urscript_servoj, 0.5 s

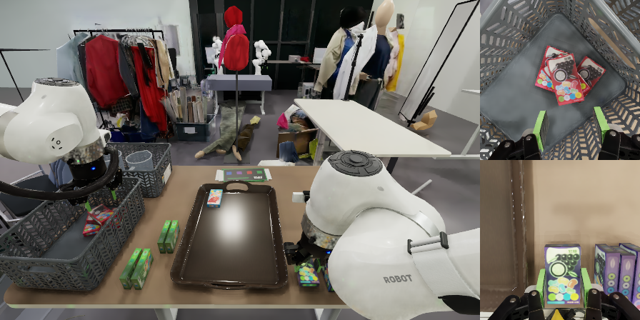R joints 22 -20 20 -163 -1 153 44, 308 -165 36, 18 1 -98, 0 -100 -1, 45. L joints 10 -18 -13 -146 7 135 -56, 452 407 112, 11 14 -99, 76 -65 -1, 58. Camera -17 0 532, 86 0 -51, 1 -100 0
servoj([0.3905, -0.3533, 0.3548, -2.8388, -0.0112, 2.6656, 0.7729]) # right
rq_move(121) # right
servoj([0.1752, -0.3104, -0.2278, -2.5435, 0.1189, 2.3569, -0.9777]) # left
rq_move(82) # left

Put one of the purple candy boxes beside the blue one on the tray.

servoj([0.3873, -0.2957, 0.3167, -2.6400, 0.0137, 2.5438, 0.7354]) # right
rq_move(123) # right
rq_move(81) # left
